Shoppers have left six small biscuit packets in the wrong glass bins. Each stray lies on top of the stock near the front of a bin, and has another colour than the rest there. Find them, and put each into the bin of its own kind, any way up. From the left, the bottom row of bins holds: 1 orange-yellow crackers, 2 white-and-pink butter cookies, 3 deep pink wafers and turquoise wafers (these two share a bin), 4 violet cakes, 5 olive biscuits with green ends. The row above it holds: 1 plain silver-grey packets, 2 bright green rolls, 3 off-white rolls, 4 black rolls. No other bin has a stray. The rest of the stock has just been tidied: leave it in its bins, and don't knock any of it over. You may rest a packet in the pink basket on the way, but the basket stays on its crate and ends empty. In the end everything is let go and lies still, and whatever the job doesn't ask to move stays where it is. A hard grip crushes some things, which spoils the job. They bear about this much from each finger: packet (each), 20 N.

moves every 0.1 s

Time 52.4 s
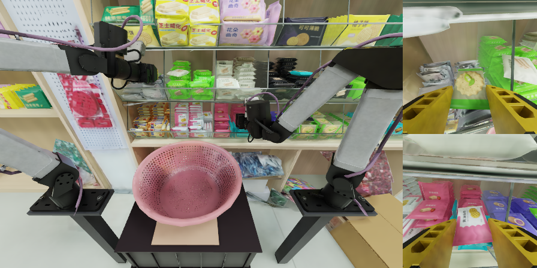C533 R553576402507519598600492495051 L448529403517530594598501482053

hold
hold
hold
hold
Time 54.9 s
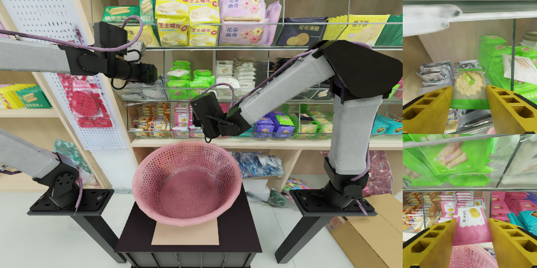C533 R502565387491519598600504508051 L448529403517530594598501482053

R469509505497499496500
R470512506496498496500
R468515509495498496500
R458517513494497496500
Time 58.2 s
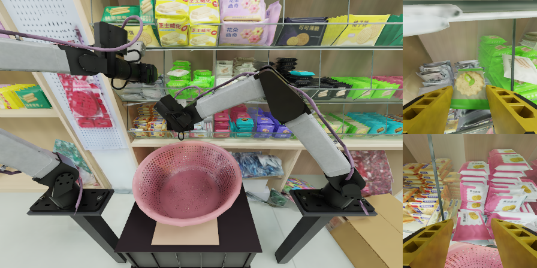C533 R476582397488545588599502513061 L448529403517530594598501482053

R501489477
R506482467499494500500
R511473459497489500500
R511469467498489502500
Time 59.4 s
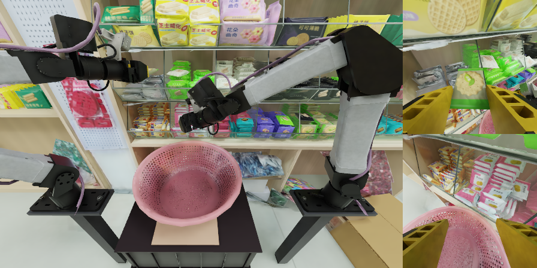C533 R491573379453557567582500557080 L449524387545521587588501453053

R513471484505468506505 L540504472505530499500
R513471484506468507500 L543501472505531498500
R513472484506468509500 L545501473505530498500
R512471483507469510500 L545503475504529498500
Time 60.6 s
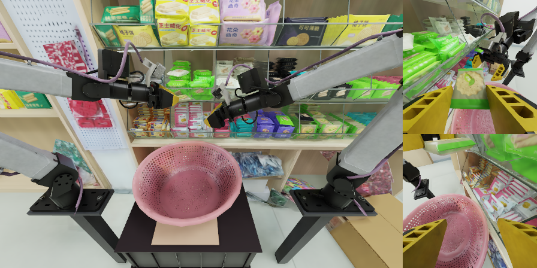C533 R506564373416546529535505594082 L480543372587530539541498409053

R514478480507477513500 L532511485504521498500
R514479480507478512500 L530509487504520498500
R513480480507479512500 L527508487504519498500
R511480479507480512500 L523501489505517497500
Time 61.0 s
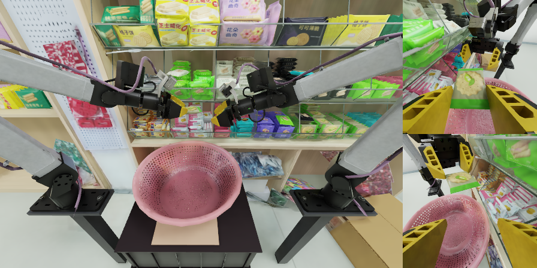C533 R511561371409539515519506598082 L488552368591534523525496403053

R511482479506482511500 L522496491506515495500
R510484481506485510500 L520492493506513495500
R508484482506487509500 L517487495507511494500
R507486484506489508500 L515484496507510494500
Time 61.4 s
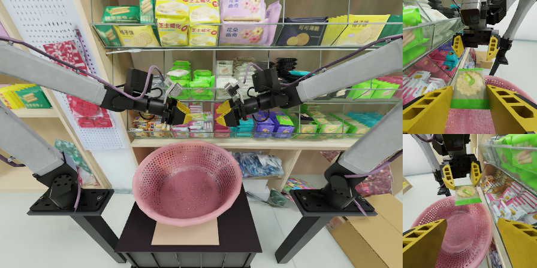C533 R513560369406533506508506599082 L492557366593535513516496401053

R507487487505490507500 L514484497506509494500
R507488488505491507500 L514485498506508495500
R507488488505492506500 L513487498505508495500
R507489488505492506500 L512487498505508495500
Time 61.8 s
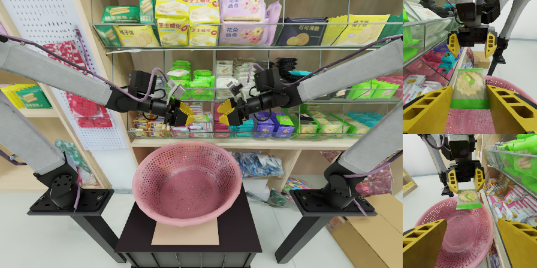C533 R515558368405530501503506600082 L494558365594534508510496401053

R506490488504493505500 L511487498505507495500
R505491489504494505500 L509485499505506495500
R504492489504495504500 L508483499505504495500
R504493490504496504500 L507482500505504495500
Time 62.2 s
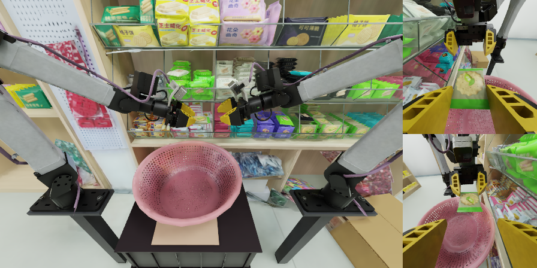C533 R515558367404528498500506600082 L495559364594534506507496400053

R504493491504497504500 L506483501505503495500
R504493492504497503500 L506483501505503495500
R503493494504498503500 L506484501505503495500
R501494497503498502500 L505486501504502496500
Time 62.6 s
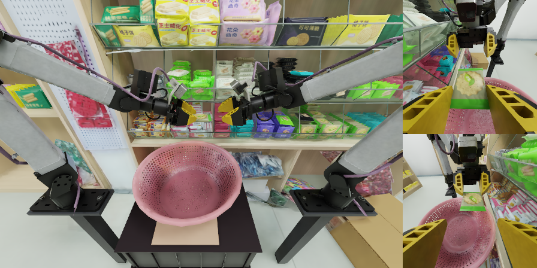C533 R516556365403526497497503600082 L496556365595531505506499400053

R501498498 L503491500503502498500
L501497500
hold
L500502500
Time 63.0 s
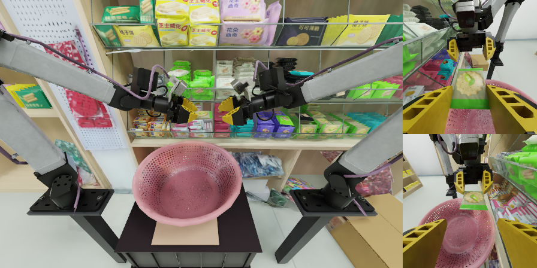C533 R516556365403525496496502600082 L497554364596529504504501400053

L500502500
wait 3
L499502500
L499502500
hold
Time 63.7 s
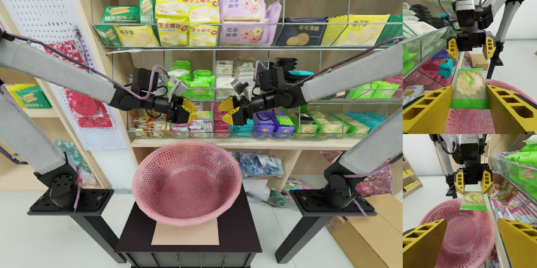C533 R516556365403525496496502600082 L497555364595530504504501400053

hold
hold
hold
hold
R487502501500502501500
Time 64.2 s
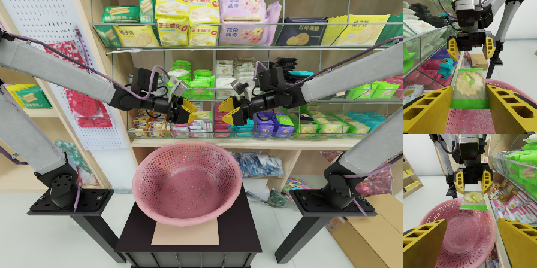C533 R516556365403526496497502600082 L497555364595530504504500400053

R477503502499504501500
R477503503499504501500
R475505504498504501500
R477502507499504501500
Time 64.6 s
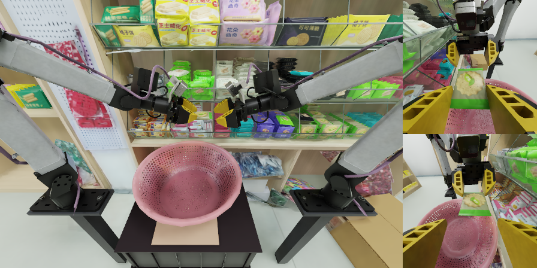C533 R511558364403526498499503600082 L497555364595530504504500400053

R476499507500504502500
R477496506500503502500
R481492507501503503500
R483491507502503503500
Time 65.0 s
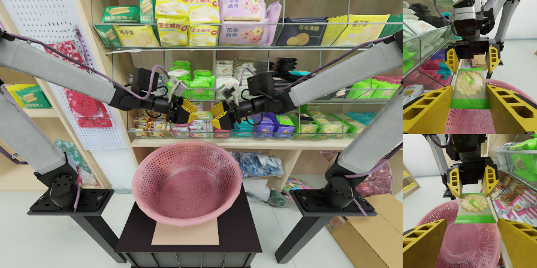C533 R507560364404527499500504600082 L497555364595530504504500400053

R484492506502502503500
R483493506501501503500
R482493505
R482493505
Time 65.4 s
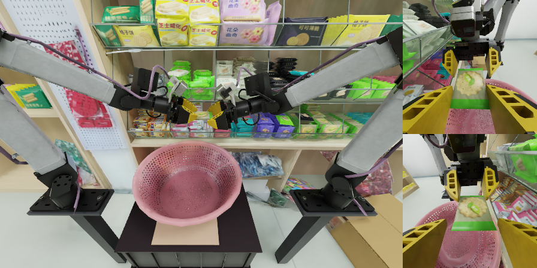C533 R504560365404526500501504600082 L497555364595530504504500400053

R485492504501501502495
R488492504501501502495
R491493504501501502495
R492495503501501502495
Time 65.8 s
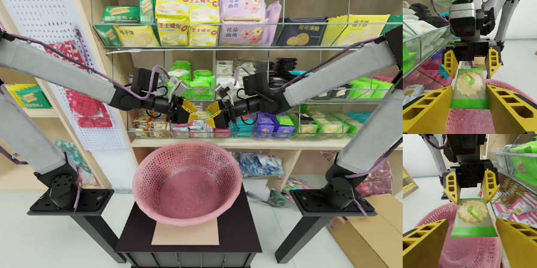C533 R503559365403526500501504600076 L497555364595530504504500400053

R492495503501501502495
R493495503501501502495
R495496503501500502495
R497497502501500501495
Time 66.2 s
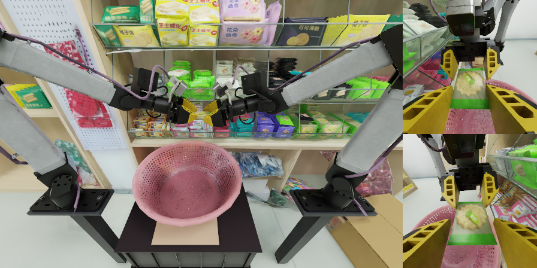C533 R501558366403525501502503600069 L497555364595530504504500400053

R499499501500500500495
R500500499500500500495
R500500499500500500495
R501501499500500500495
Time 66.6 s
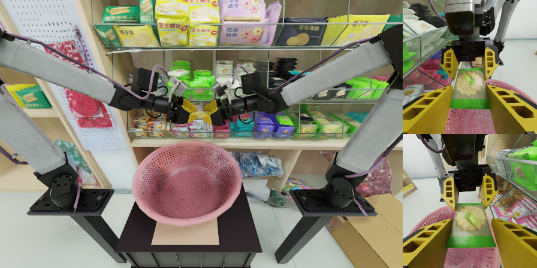C533 R501557366403524501502503600061 L497555364595530504504500400053

R501501499500500500495
R501501499500500500495
hold
hold
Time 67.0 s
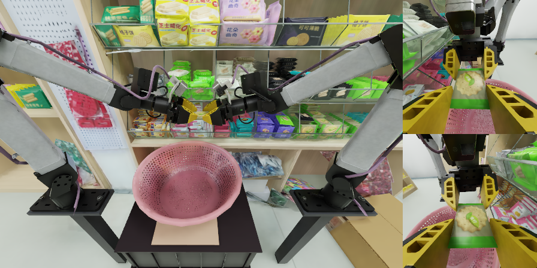C533 R500557366403524501502503600056 L497555365595530505505501400053

hold
hold
hold
R501501500499500499495
R501501500500500499495
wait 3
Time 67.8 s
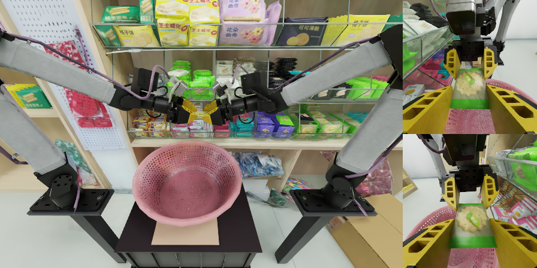C533 R500557366403524501502503600054 L497555365595530505505501400053

R501501500500500499495 L500500499499500499520
R501501500499500500508 L500500499499500499520
L500500499500500500512
hold
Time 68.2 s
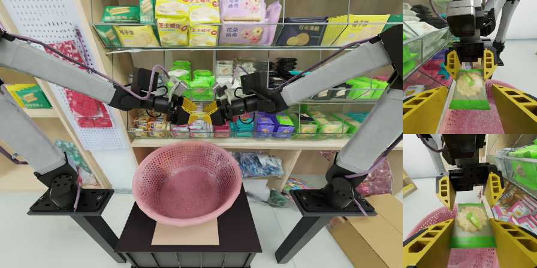C533 R501558366403525501502503600054 L497554365595529505505501400073

hold
hold
hold
hold
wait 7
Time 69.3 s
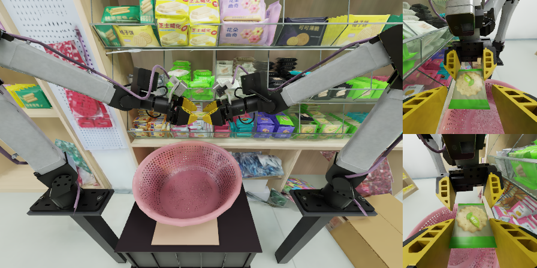C533 R501558366403524501501504600054 L497555364595530504505501400073

hold
hold
R513501500 L488500500
R525501500 L476499500
R538501502501502500500 L476494502504497501500
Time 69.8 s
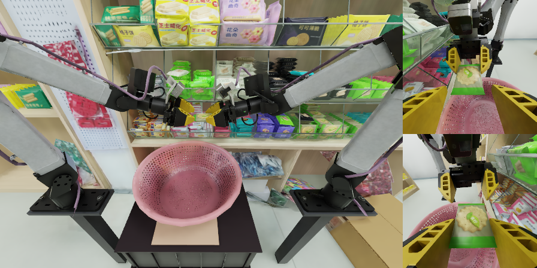C533 R505559366403524501502505600054 L493555363595530505505500400073

R543499505502504501500 L482487507509494501500
R544501505502505500500 L489485508512493503500
R530504502 L492493509509494504500
R530506504501504500500 L495494511509492505495
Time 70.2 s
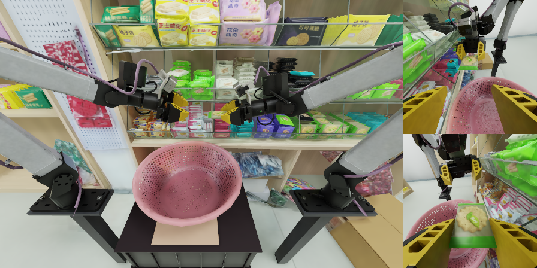C533 R518558368403522508509504600054 L489551364594531512510509401072

R533508506500506500500 L498491513511491505495
R542510509500510501500 L499484514513489505495
R531503509502508501500 L500481513512492503495
R530501507503508502500 L500477514513491503495
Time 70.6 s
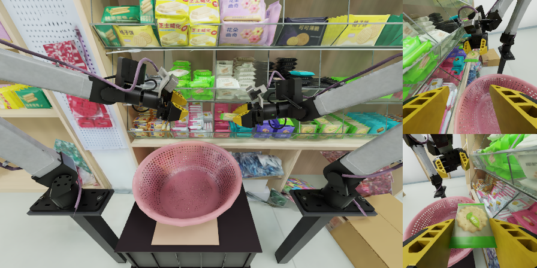C533 R530561371404522518519505598054 L489549366591534522516518403065

R532502509503509502500 L499478516513490504495
R541505510503511502500 L499477515514489505495
R531502509502509502500 L499479513512491504495
R530502507503509502500 L498478514513491505495
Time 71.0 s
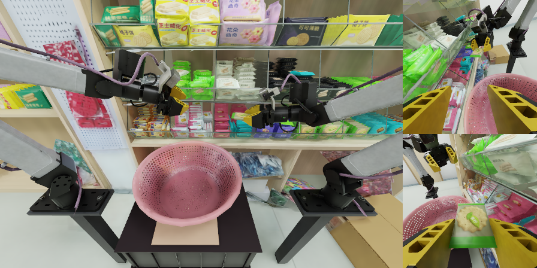C533 R541563374407520530531505595054 L489545368588536532522529407058

R533503507503510502500 L498479514513490506495
R540505508502512502500 L498476515514489507495
R531503508502509501500 L498478513512491505495
R530502506502509501500 L496478514512490505495
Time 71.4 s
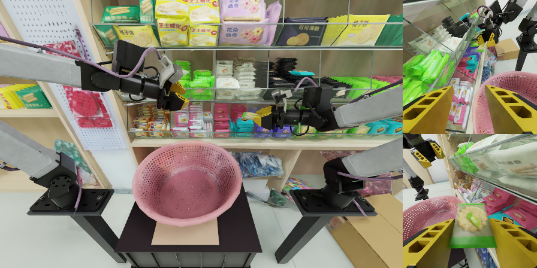C533 R553564377411517542543504590054 L489542369583537541526539412050

R533504506502510502500 L495478514512489506495
R541506507502514502500 L496475514513489508495
R529504505501510501500 L497477513511491505495
R528502504501509501500 L495477514511490506495
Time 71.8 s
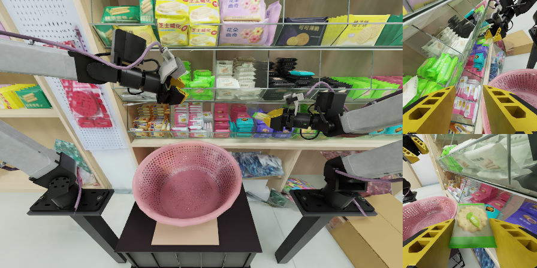C533 R565566379418515555556503583054 L488537372577538551529549418043

R532502505502511501500 L494480514511489508495
R541506505501514502500 L495477513512489509495
R543506505501515501500 L495475514513488510495
R542504505501515501500 L494478516513487512495
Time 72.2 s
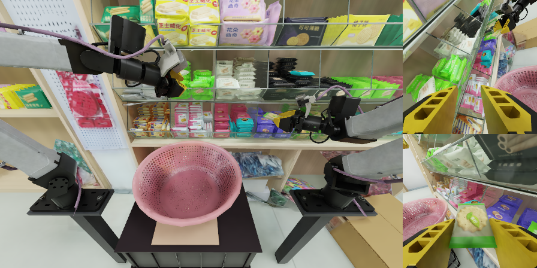C533 R578568381428514568569504572054 L487531373570537561532560426036

R539502504502514501500 L494482517512487512500
R540503503501514501500 L494485517511486513500
R541503503501514501500 L493486517510486514500
R540504504500514501500 L493485516510486514500
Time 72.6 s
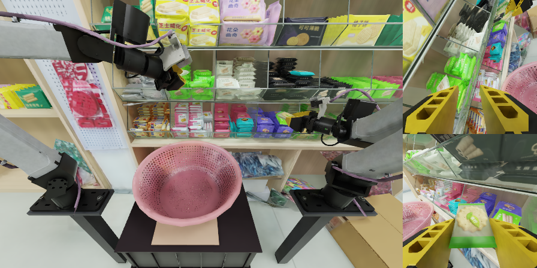C533 R593568383442512580581503558054 L486527376559538571531571436034

R540505503500515501500 L492485517510486514500
R541504503499515501500 L491486517510486515500
R541503503499515500500 L492487517509487515500
R543502505499515500500 L492488517508487515500
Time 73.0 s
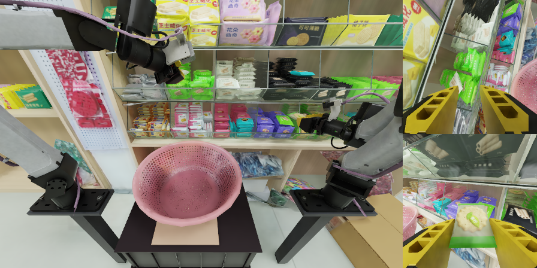C533 R606570383457512589590504543054 L484523379547538580527580446034

R544501507500515499500 L492489517508486515500
R547498510500516498500 L492490516507486515500
R549495513501517497500 L492493516507487515500
R552494515501518497500 L492494516506487515500
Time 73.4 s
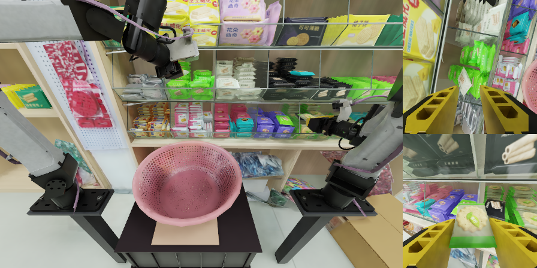C533 R619571385471513595596505529054 L483520383533538586521586453034

R553495516500518498500 L491496516506487515500
R542495513500515498500 L494496513505489512500
R542495515500515497500 L494500512504489512500
R544498517500516498500 L494501513504489513500
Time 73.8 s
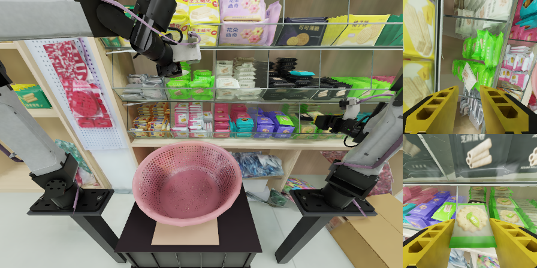C533 R630571389483513598599504516054 L481520386521539590515590458034

R552501520499518498500 L494502515504488514500
R544499515500516498500 L495502513503490511500
R541502515500516498500 L494506515503489513500
R538505515499515498500 L493508516502488514500
